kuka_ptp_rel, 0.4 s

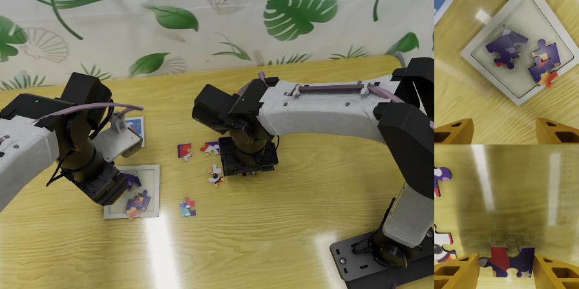R joints 42 104 62 -48 1 51, 225 -106 28, -1 -1 -100, -15 -99 1, 39. L joints -30 96 67 -62 1 25, 249 166 91, -1 0 -100, -82 -57 1, 47. Camera -14 23 753, 38 -11 -92, -28 -96 0

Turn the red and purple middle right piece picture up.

R: PTP_REL {A1 0.35, A2 0.54, A3 -0.73, A4 1.38, A5 0.01, A6 0.43}
R: GRIP(36.1)
L: GRIP(48.7)
